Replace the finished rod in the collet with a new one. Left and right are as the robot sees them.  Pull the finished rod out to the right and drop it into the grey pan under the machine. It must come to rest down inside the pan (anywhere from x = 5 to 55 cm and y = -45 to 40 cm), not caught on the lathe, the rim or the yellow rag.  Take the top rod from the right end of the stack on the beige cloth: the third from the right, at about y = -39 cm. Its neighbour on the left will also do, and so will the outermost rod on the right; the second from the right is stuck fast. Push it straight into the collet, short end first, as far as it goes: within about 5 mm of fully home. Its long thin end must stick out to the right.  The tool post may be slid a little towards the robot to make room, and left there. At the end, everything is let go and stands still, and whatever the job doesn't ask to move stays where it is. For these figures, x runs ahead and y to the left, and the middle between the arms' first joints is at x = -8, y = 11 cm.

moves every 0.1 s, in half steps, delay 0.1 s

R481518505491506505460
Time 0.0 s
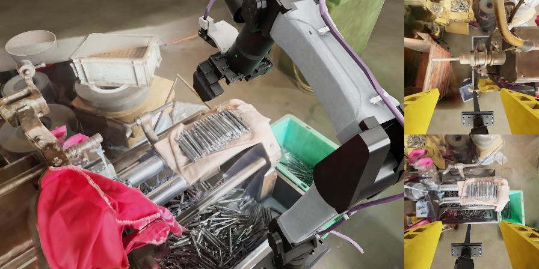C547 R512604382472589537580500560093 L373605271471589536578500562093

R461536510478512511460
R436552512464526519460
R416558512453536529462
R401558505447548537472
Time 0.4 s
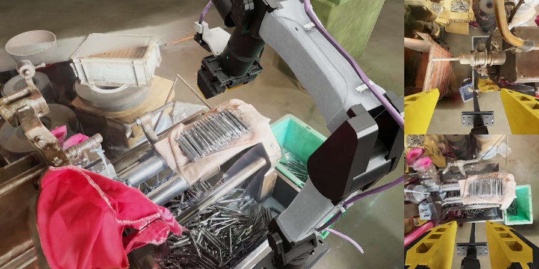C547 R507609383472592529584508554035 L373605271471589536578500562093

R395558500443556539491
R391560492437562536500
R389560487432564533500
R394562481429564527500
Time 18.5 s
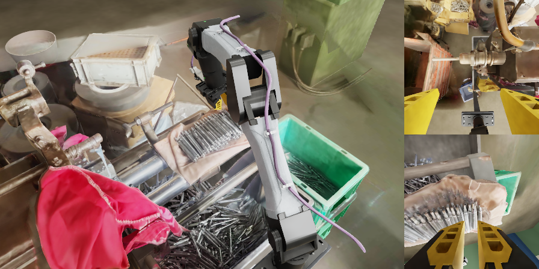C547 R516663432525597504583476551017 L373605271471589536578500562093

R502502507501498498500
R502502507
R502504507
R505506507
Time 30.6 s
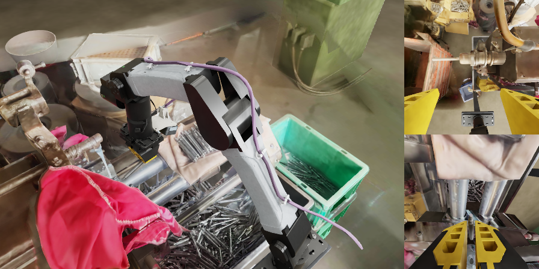C547 R463664382498599489573494432008 L373605271471589536578500562093

R486466491500500510493
R486466491500500510493
R486464491500500510493
R486464491500500510493
R486464491500500510493
R486464491500500510493
R486466491500500510493
R488466493500500510493
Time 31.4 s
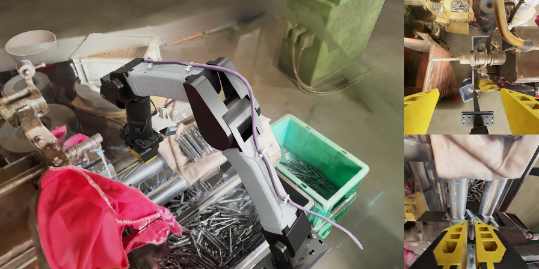C547 R463664381497599488573494432008 L373605271471589536578500562093

R488466496501500508493
R490466497502500507493
R491468498502500507493
R493470497502500507493
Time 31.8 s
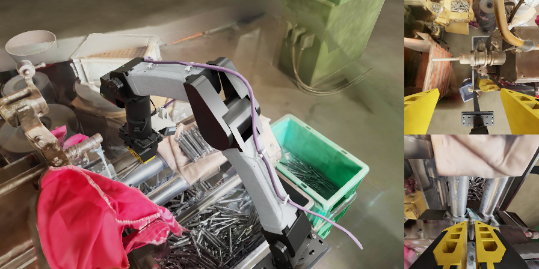C547 R462663381496599488573495432008 L373605271471589536578500562093

R494470495
R495472496
R495472496
R495472496
R495472496
R495472496
R495476496
R497482495
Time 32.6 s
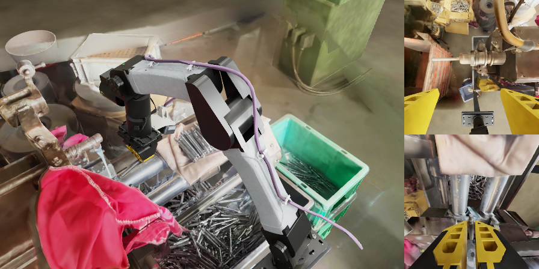C547 R462662381494599488573496432008 L373605271471589536578500562093

R498484496
R498484496
R498484496
R498484496
R498484496
R498486496
R498490496
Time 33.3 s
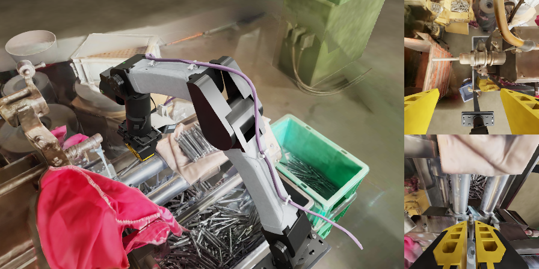C547 R461661381493599489573497432008 L373605271471589536578500562093

R500494497
hold
hold
hold
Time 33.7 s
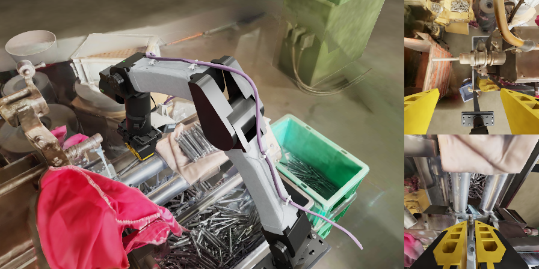C547 R461660381493599488573497432008 L373605271471589536578500562093

hold
R487496487496502502493
R477494474491502505493
R475496467489502507493
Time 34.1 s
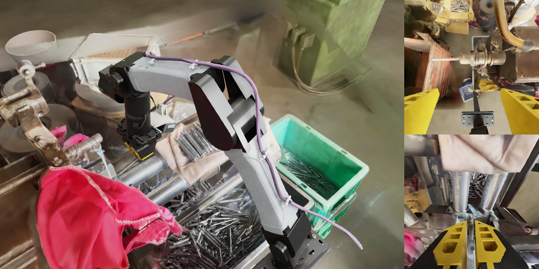C547 R461659380492599488573498431008 L373605271471589536578500562093

R480500468488502506493
R488504477492502504493
R493504484493502502493
R496504492
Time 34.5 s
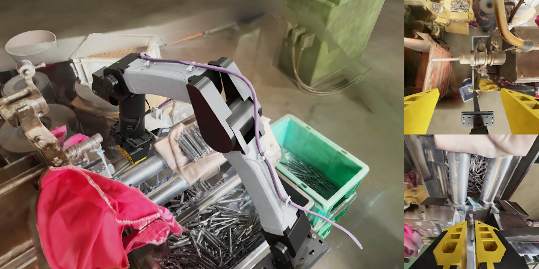C547 R457658376489598484573497431008 L373605271471589536578500562093

R499506494
R500506497497498500493
R501506498
R501506498
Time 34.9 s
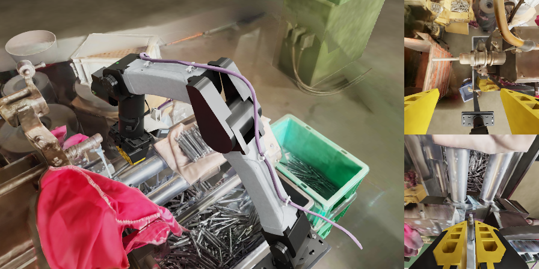C547 R457658375488598483572497431008 L373605271471589536578500562093

R501506498
R501506498
R501506498
R501506498
R501506498
R501506498
R503506500
R503506500
R503506500
R503506500
R503506500
R503506500
R498500496
R495494493498504499493
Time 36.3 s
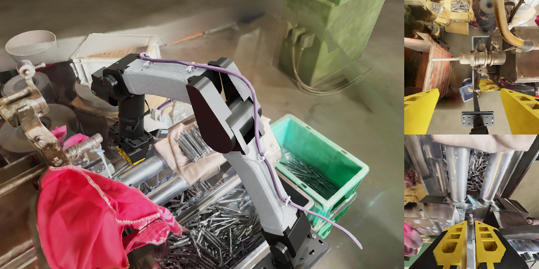C547 R457658375488598483573497431008 L373605271471589536578500562093

R493494492
R490494490
R488494490500506500493
R487496487498510499493
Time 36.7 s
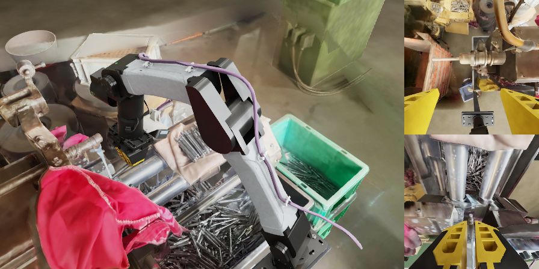C547 R456658374488598482573496432008 L373605271471589536578500562093

R489496491498510499493
R491496495500508500493
R494496498498512499493
R493496499498516499493
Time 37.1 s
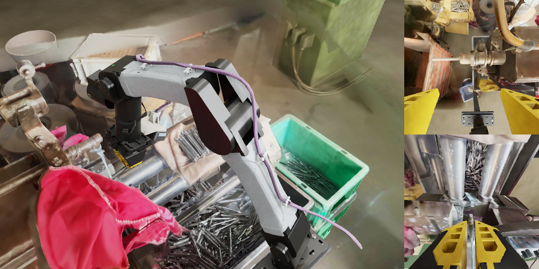C547 R455658372489598482572495430008 L373605271471589536578500562093

R493496497502496501493
R491496495503476505493
R491496498503500500493
R493498499502530494493
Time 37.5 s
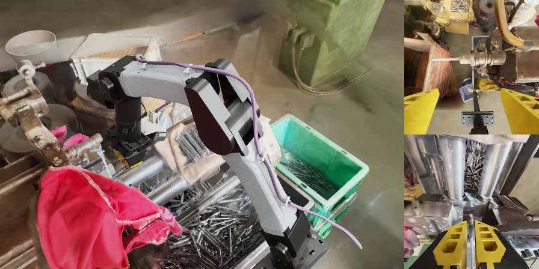C547 R456658372489598481572495431008 L373605271471589536578500562093

R493498499505510497493
R490498500509480502493
R487498500507498501493
R487498500503528497493
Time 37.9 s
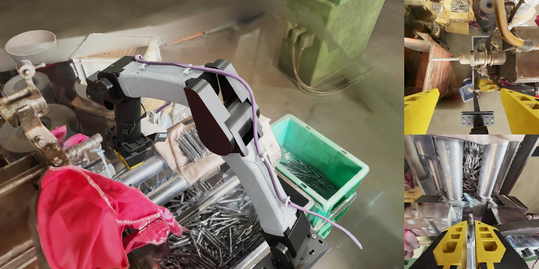C547 R456658372490598482571494430008 L373605271471589536578500562093

R486498499506508499493
R486498499509480505493
R483498499506498502493
R481498498503526500493
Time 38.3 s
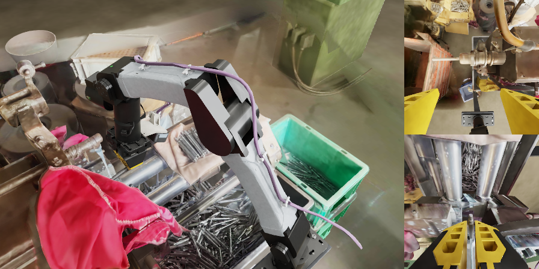C547 R456658372491598482570493428008 L373605271471589536578500562093

R483498496504506501493
R480498496508478506493
R477498497506496505493
R478498495503526500493
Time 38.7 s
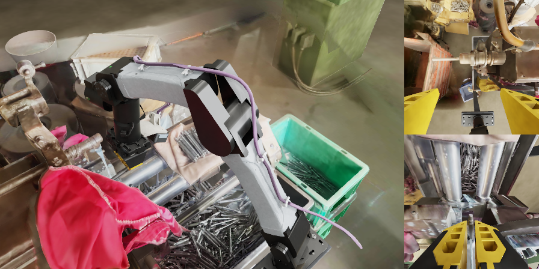C547 R456658371492598483569493428008 L373605271471589536578500562093

R477498494505506504493
R475498493507478508493
R474498494505496507493
R472498493502524501493
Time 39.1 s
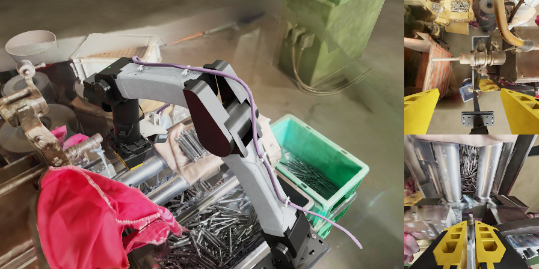C547 R456658371493598484568493427008 L373605271471589536578500562093

R472498490503506505493
R472498490507478511493
R468498492505490509493
R469498490502512507493
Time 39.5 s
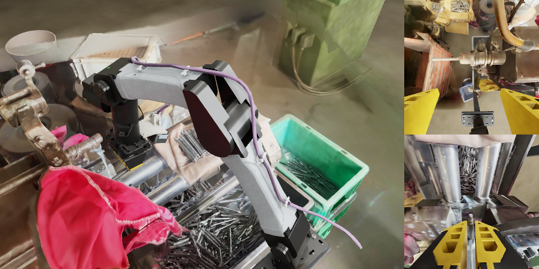C547 R457658371494599485567492426008 L373605271471589536578500562093

R470498480498512506493
R468498476497502507493
R466498478498498509493
R466496478498498509493
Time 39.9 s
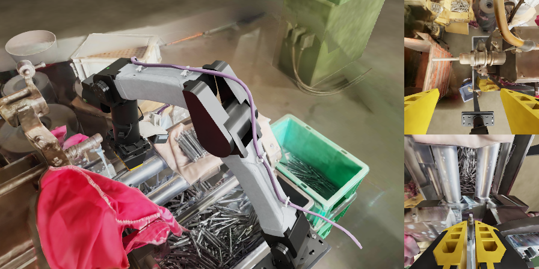C547 R457658371495599485565492424008 L373605271471589536578500562093

R466496478498498509493
R466498478498498509493
R468498479497498510493
R468498479497498510493
R466498478497498510493
R466498478497498510493
R466498478497498510493
R466498478497498510493
R466498478497498510493
R468498479498498509493
R470498480497498510493
R468498479497496510493
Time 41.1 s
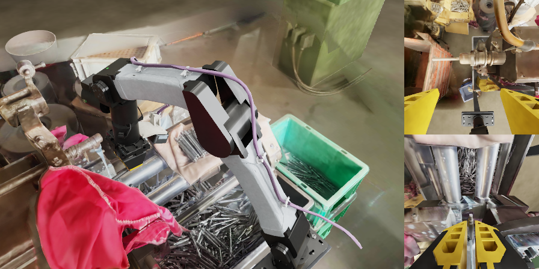C547 R457658371495599486564492424008 L373605271471589536578500562093

R468498479497496510493
R468498479497496510493
R494488501499498507493
R521480522503498505493
R525504533499492504493
R527530543496486502493
R528534545497484503493
R528538551500484503493
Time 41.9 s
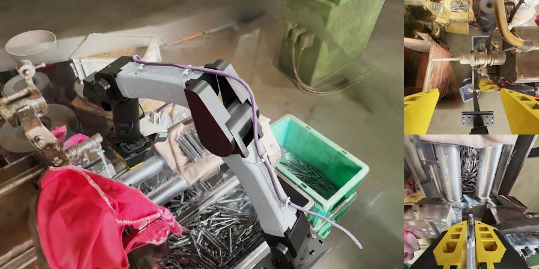C547 R457657372493598484568493427008 L373605271471589536578500562093

R527540543501488498493
R525538533501494496493
R518526522502498494493
R511514514504502495493
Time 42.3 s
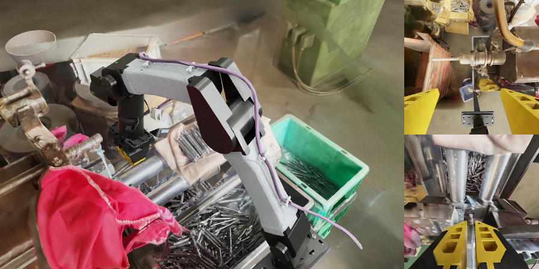C547 R457657375489598484573497432008 L373605271471589536578500562093

R513514516504502495493
R515514520504504495493
R516514521504504495493
R516514521504504495493
R516514521504504495493
R516514521505504494493
R516514521505504494493
R516514521505504494493
R516514521505504494493
R516514521505504494493
R516514521505504494493
R515514517504502495493
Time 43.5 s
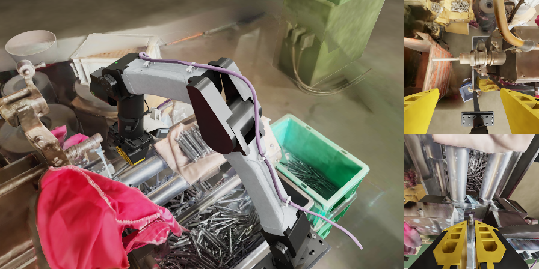C547 R457657375489598483573497432008 L373605271471589536578500562093

R514514514502502494493
R513510513
R510508510
R510508510
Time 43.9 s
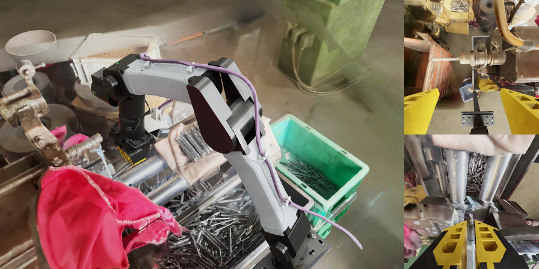C547 R457658375489598484573497431008 L373605271471589536578500562093

R510508510
R510508510
R510508510
R510508510
R508508509
R506508505
R502506501
R501506498
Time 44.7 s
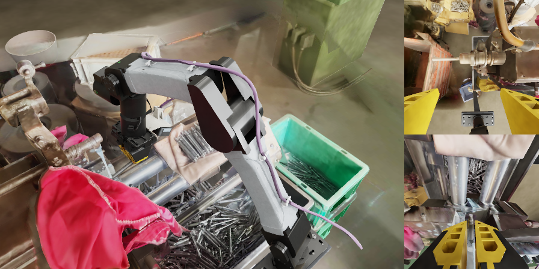C547 R458658377490598485572497431008 L373605271471589536578500562093

R501506498
R501506498
R501506498
R501506498
R501506498
R501506498
R501506498
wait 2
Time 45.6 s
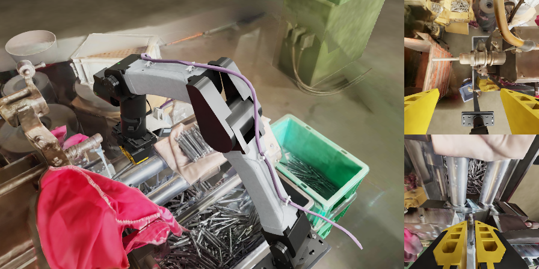C547 R458659377491598485572496431008 L373605271471589536578500562093

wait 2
R497498495499500502493
R493498489496502502493
R491498485495504503493
R487496481495506503493
R488498483493506502493
R490496484493506502493
R490496484495504503493
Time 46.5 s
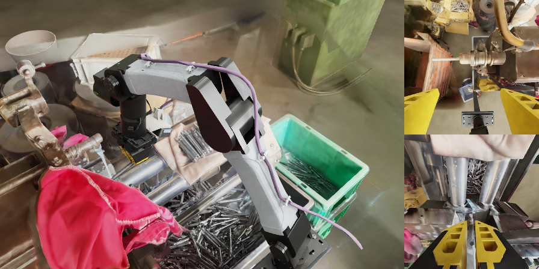C547 R458659377491598485571496430008 L373605271471589536578500562093

R490496484495504503493
R490496484495504503493
R490496484495504503493
R490496484495502503493
R490496484495502503493
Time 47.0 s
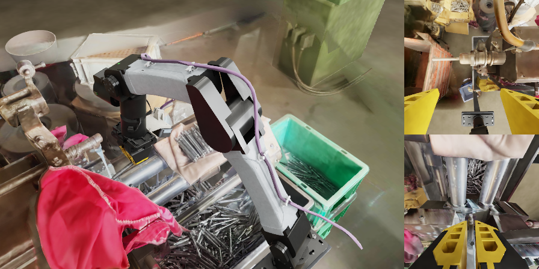C547 R458659377491598485571496430008 L373605271471589536578500562093

R490496484495502503493
R490496484495502503493
R490496484495502503493
R490496484495502503493
R491496485495502503493
R493496489495502503493
R495498493
R498498496
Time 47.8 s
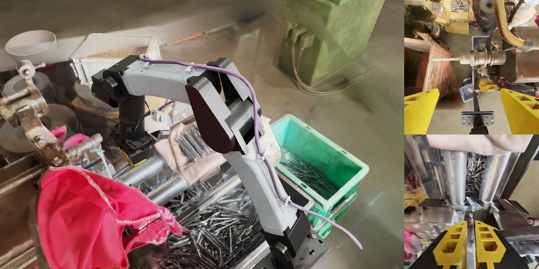C547 R457659375490598483571495429008 L373605271471589536578500562093

hold
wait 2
R496498492
R493498487496502502493
R490496484
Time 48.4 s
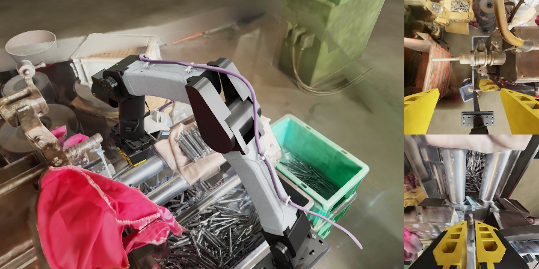C547 R457659375489598482570495429008 L373605271471589536578500562093

R490496484496502502493
R491498485496506502493
R491498485494508501493
R492498488494508501493
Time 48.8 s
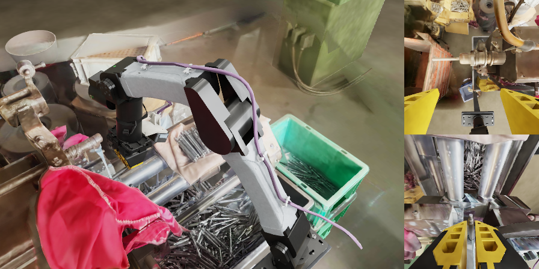C547 R456659373488597481569494428008 L373605271471589536578500562093

R493496489496506502493
R496498492
R497498495
R497498495497506500493
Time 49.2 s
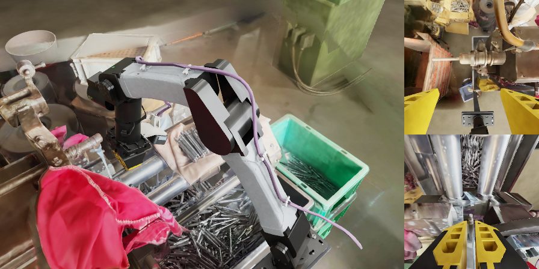C547 R455658371488597479567493426008 L373605271471589536578500562093

R497498495497512497493
R496498492500494503493
R496498492503472505493
R497500495503496500493
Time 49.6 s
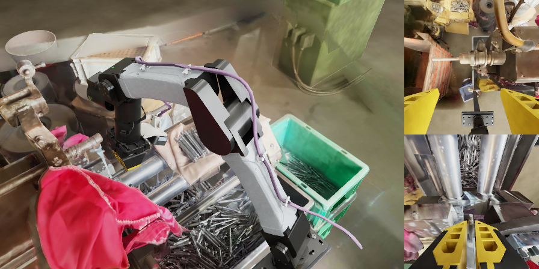C547 R455658371488597479566492425008 L373605271471589536578500562093

R500500497501524493493
R499500494503504497493
R497500495506476502493
R495500493506494499493
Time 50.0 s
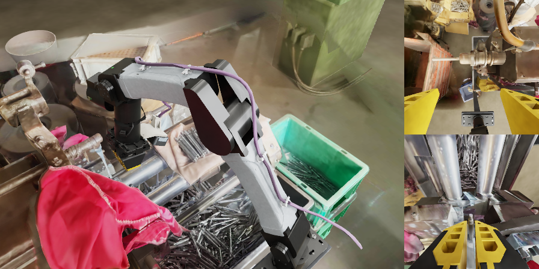C547 R455658371488597479564492424008 L373605271471589536578500562093

R495500493499522494493
R493500492503504497493
R493500492506474505493
R489500494504494501493
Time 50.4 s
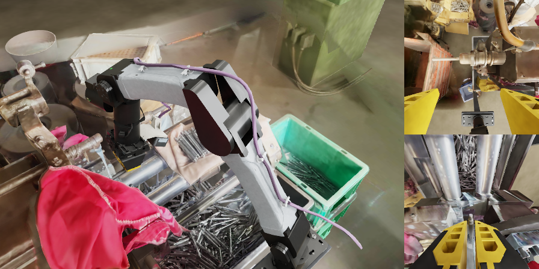C547 R455659370489597480563491423008 L373605271471589536578500562093

R491500492500522497493
R492498491501504498493
R494500495506474505493
R497500500504494501493
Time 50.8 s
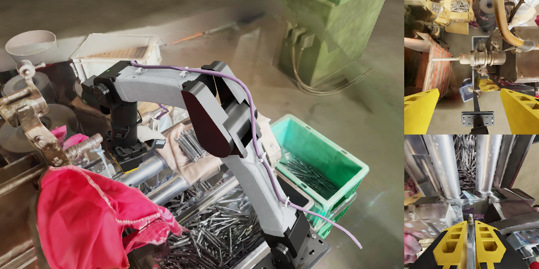C547 R454659369489598481562491422008 L373605271471589536578500562093

R498500499499522494493
R501500496503504497493
R500500497506476502493
R498500499504494501493
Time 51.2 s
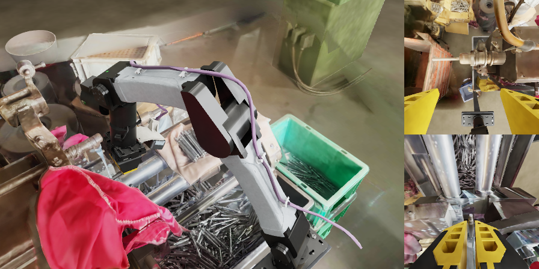C547 R453659369489598481562491422008 L373605271471589536578500562093

R498500499499522494493
R499500494501510496493
R498500496506488499493
R497500495504488501493
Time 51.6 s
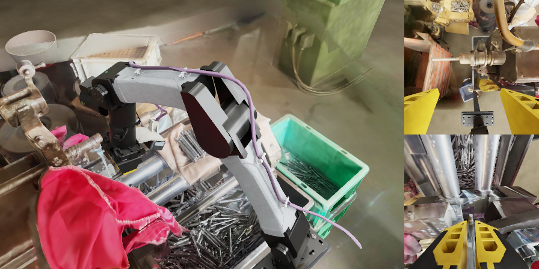C547 R453659368489598481560491421008 L373605271471589536578500562093

R498500493501496498493
R501500493
R501500493
R502500494
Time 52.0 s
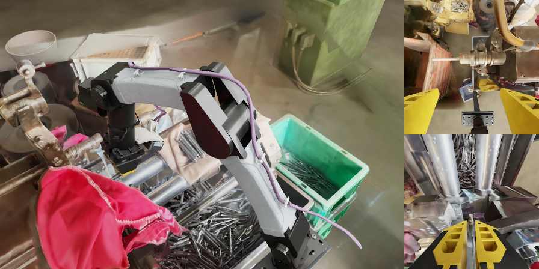C547 R452659368489598481561491421008 L373605271471589536578500562093

R502500494
R502500494
R502500494
R502500494
R502500494
R502500494
R502500494
R502500494
R504500495
R504500495
R498494499502498507493
R494488501503498515493
R488490493503500518493
R481490485502502520493
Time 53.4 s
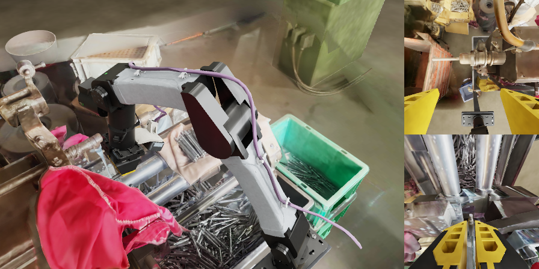C547 R452659368488598482561493421008 L373605271471589536578500562093

R469500485499502514493
R454510483497500510493
R459510487498500509493
R471508495497500507493
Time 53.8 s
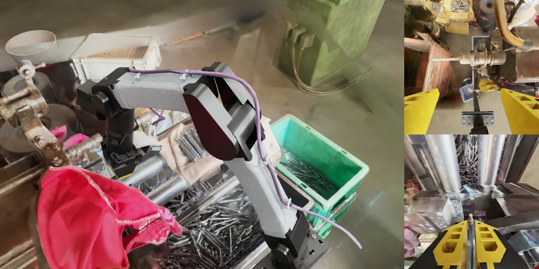C547 R450659366484597483561496421008 L373605271471589536578500562093

R490500500499500504493
R502494501500498503493
R502494501
R502494501
R500494503
R502494501
R502494501
R502494501
R502494501
R500494503
R502494501
R502494501
R502494501
R502494501
R502494501
R502496501500498503516
R502494501500498503516
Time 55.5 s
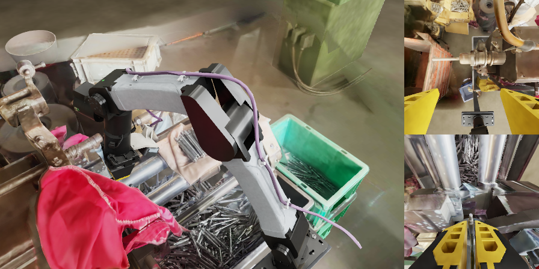C547 R449659365484597483562496421009 L373605271471589536578500562093

R500494503500500503513
R502492501
R502492501
R502492501
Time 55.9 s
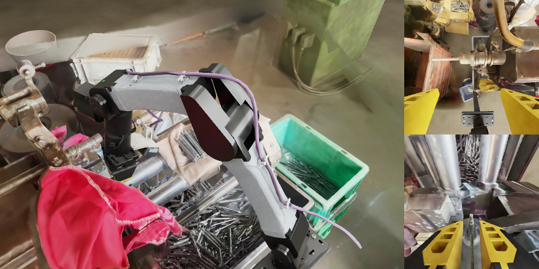C547 R449660365483597483563497422023 L373605271471589536578500562093

R505490509497502510500
R507488516495502519500
R510492516488500524500
R513496519486500527500
R507498523486500530500
